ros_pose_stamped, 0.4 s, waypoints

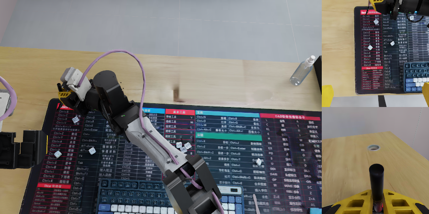R 495 292 125, 28 94 -19, 96 -28 1, 9. L 271 291 313, 47 -2 -88, 0 -100 2, 94. Camera 75 0 852, 47 2 -88, 6 -100 1
right_pose: {position: {x: 0.4951, y: 0.2918, z: 0.1255}, orientation: {x: -0.618, y: -0.464, z: -0.510, w: 0.378}}
right_gripper: {position: 0.0094}
left_pose: {position: {x: 0.2706, y: 0.2905, z: 0.3134}, orientation: {x: 0.970, y: 0.004, z: 0.244, w: 0.010}}
left_gripper: {position: 0.0944}

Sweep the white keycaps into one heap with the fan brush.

right_pose: {position: {x: 0.4846, y: 0.3020, z: 0.1005}, orientation: {x: -0.627, y: -0.480, z: -0.481, w: 0.380}}
right_gripper: {position: 0.0000}
left_pose: {position: {x: 0.2705, y: 0.2905, z: 0.3134}, orientation: {x: 0.970, y: 0.004, z: 0.244, w: 0.011}}
